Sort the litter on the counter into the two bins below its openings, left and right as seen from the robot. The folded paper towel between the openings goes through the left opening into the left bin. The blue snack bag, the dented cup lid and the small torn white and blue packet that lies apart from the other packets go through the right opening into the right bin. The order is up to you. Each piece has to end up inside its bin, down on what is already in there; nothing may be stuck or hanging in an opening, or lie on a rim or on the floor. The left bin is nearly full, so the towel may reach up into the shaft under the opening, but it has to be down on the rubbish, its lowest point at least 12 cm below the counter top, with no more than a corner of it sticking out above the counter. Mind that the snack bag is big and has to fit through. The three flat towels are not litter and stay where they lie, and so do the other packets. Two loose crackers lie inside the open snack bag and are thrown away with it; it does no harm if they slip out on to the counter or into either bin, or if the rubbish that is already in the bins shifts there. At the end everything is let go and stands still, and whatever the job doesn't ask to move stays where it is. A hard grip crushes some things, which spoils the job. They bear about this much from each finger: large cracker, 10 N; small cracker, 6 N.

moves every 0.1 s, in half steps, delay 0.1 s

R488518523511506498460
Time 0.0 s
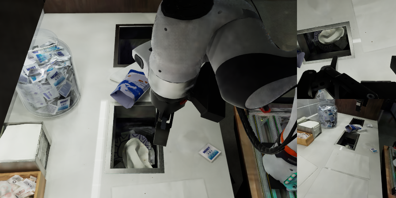C550 R506648353494599510483509402088e628576372

R475536546521510497460
R456566584538520493460
R440588609549526491467
R425604625557530489477
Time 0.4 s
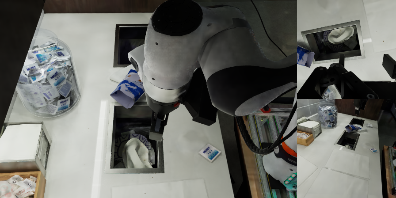C550 R504653361497598522478521405062e623575371

R416608629560532488486
R409608629560534488495
R407606628560534488500
R409604629561536486500
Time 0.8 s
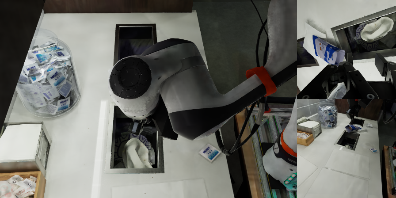C550 R495670381508586551467550420044e602576372

R406602630562536488500
R407604628561536489500
R409606629561536489500
R427602626553532491500
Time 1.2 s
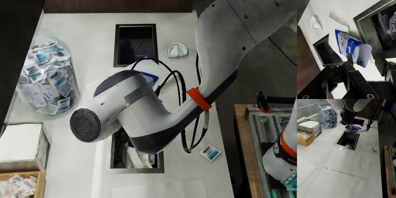C550 R485686402523565572461574446044e574586377

R443600623545528493500
R470586611534520495500
R490570605525514497500
R504546583516508501500
